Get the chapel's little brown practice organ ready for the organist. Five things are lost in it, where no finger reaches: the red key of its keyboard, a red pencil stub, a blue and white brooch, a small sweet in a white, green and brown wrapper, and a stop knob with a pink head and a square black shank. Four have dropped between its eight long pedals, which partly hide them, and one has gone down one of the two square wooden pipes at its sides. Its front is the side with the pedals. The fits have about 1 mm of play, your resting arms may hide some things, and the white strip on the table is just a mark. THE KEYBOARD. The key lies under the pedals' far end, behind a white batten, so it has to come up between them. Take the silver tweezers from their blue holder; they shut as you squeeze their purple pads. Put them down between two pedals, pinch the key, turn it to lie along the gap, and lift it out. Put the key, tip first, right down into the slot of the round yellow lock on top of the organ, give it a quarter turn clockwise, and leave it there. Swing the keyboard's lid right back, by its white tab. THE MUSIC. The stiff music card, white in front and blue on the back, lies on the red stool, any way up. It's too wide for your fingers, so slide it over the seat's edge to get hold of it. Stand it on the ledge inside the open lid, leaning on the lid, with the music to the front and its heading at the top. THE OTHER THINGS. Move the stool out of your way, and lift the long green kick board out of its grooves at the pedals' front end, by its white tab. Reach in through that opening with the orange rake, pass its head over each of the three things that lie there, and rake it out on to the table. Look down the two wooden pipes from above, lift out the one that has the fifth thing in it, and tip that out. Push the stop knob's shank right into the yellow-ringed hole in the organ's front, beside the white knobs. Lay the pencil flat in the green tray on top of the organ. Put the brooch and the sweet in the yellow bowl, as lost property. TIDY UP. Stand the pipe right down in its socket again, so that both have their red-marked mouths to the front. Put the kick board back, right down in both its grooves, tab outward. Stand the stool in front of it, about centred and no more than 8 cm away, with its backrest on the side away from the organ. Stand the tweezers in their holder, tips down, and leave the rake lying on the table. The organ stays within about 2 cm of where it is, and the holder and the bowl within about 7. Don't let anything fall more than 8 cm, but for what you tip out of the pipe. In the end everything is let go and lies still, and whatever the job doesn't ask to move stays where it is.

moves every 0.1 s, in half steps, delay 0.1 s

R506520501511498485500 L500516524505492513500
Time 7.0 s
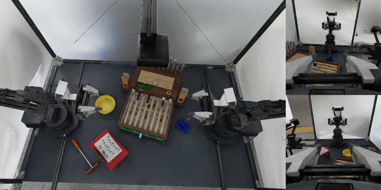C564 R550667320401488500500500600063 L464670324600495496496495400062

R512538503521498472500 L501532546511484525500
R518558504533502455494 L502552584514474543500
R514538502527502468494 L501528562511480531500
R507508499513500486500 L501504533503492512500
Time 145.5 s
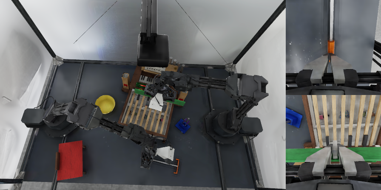C564 R526709343497600493404499527010 L511747276497598481477481405000

L420446528502490501500
L403438532499480497500
L391444529497474497500
L388454497497464497500
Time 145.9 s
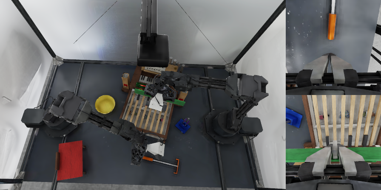C564 R526709343497600493404499527010 L496741280495598482485481403000

L386460465499458497500
L388470438498452499500
L392476427498448499500
L417486435498438499500
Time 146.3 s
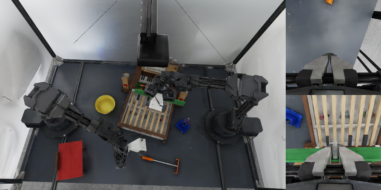C564 R526709343497600493404499527010 L477735274501598481514481403000

L441494446498432499500
L471506461498428499500
L492512474500426500500
L508516482499426502500
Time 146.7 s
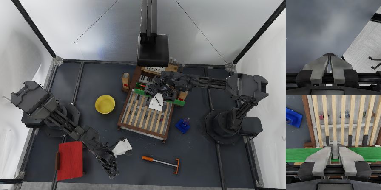C564 R526709343497600493404499527010 L467735264509598482555480419000

L512520483499426502500
L513526486501426503500
L514528482501426503500
L519544497499448502500
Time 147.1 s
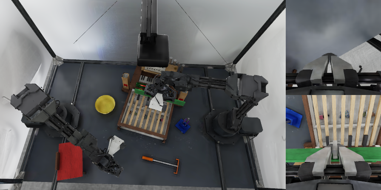C564 R526709343497600493404499527010 L468737262515598487587481455000

L523560517497466501500
L522548529485484504500
L519532541474490510500
L512516533481494509500
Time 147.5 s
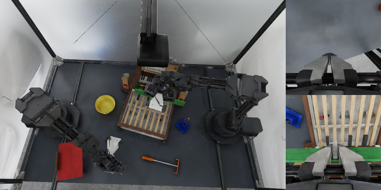C564 R526709343497600493404499527010 L470744262516597483594480472000

L506510520490492507500
L499506506
L498506505
L499506506
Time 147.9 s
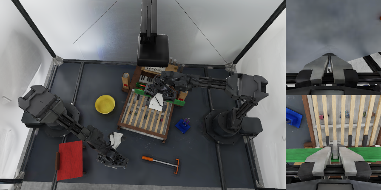C564 R526709343497600493404499527010 L472745265514596477595481477000

L498506505
L498504505
L498504504
L498504504
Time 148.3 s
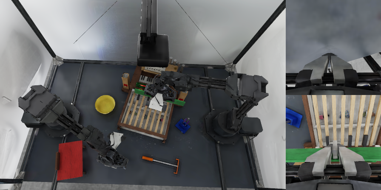C564 R526709343497600493404499527010 L472745265513596477595481477000

L501504503
L501502503
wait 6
L512492516501518498514
L522486534504538495508
L538476552505554493509
L550466555504564491500
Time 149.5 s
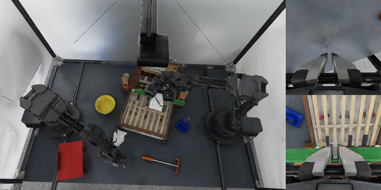C564 R526709343497600493404499527010 L473745270510597478590482460009

L556466551504568491508
L560466544505568489505
L563472530505570489508
L566474518505572489506
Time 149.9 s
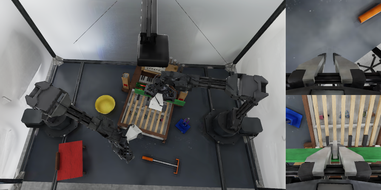C564 R526709343497600493404499527010 L481741279504597478563480425017

L573478508505572489506
L578480501505572489500
L580482498505572489500
L582482497506572487500
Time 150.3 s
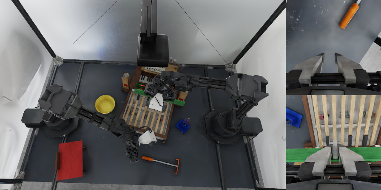C564 R526709343497600493404499527010 L492740282498598480522481404024

L590484485504564486500
L599486469503558488500
L577502468502538490500
L551520468501522492500
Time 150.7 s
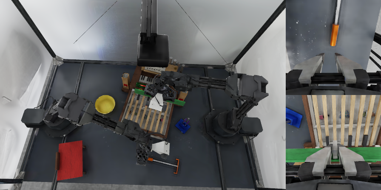C564 R526709343497600493404499527010 L506741280495599484484484403024

L527510473499510493500
L515494476498506495500
L511480481497504492500
L510478482497504492500
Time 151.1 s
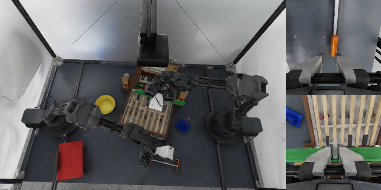C564 R526709343497600493404499527010 L510745279494599486479485403024

L511478485497504492500
L509478484498504495500
L506480485498502495500
L505484489
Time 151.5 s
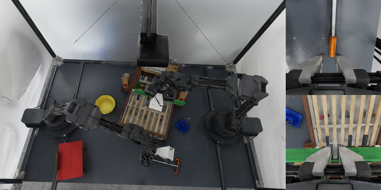C564 R526709343497600493404499527010 L511745278495599485477485404024

L502488495
L505488498
L504490500
L504490500
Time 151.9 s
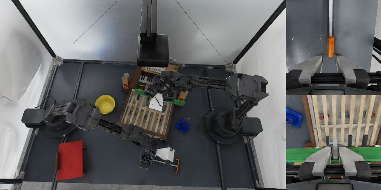C564 R526709343497600493404499527010 L511744277495599485476485404024

L502492501
L502494501
hold
hold
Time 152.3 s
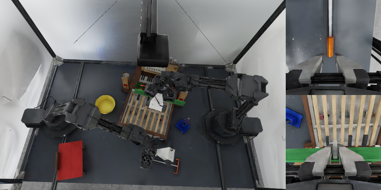C564 R526709343497600493404499527010 L511743276496599485476485404024

hold
L499512497500500500507
L499520497500500500507
L497526497
L493534497
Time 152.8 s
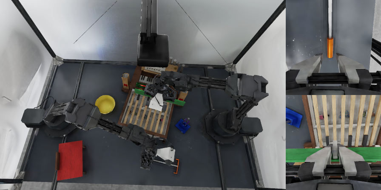C564 R526709343497600493404499527010 L512743276498599484476484404030

L488536497
L484542497502502505500
L482548496503502508500
L483550499503502508500
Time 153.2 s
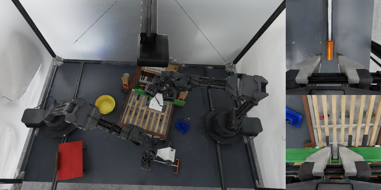C564 R526709343497600493404499527010 L513744276500599484476484404030

L482550501503502508500
L482544501503502508500
L482540501505502509500
L484538502502502510500
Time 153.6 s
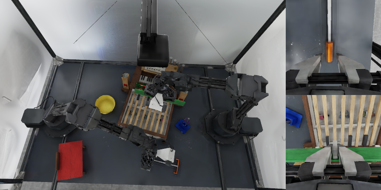C564 R526709343497600493404499527010 L513745275501599483476484404030

L481536503502502510500
L484534502503502508500
L488524501504502506500
L491518500
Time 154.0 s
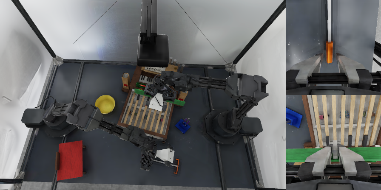C564 R526709343497600493404499527010 L512748275498599484476484404030

L493510501
L497504501
hold
hold
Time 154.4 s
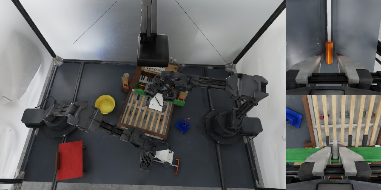C564 R526709343497600493404499527010 L511750275497599485476485404030

hold
L499502502500500500490
L500502500500500500490
L502502501498500499473
L502500501500500500478
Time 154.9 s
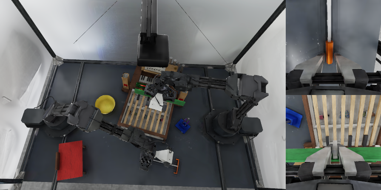C564 R526709343497600493404499527010 L510750275496599485476485404019

L502500501500500500485
L500500500500500500485
L502500501500498500485
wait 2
L497478501
L495456502
L465442515498494499490
L441430531497488497490
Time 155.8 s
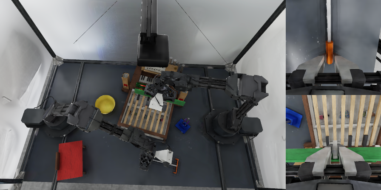C564 R526709343497600493404499527010 L509750275495599486476485404015

L413430534498480495490
L398436534498476495490
L388446507497466497490
L384454480497458497490
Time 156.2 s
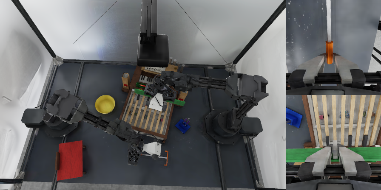C564 R526709343497600493404499527010 L493740281496599485488485402015

L384464445498452499490
L387470424498448499490
L409480428498440499490
L431488437498432499490
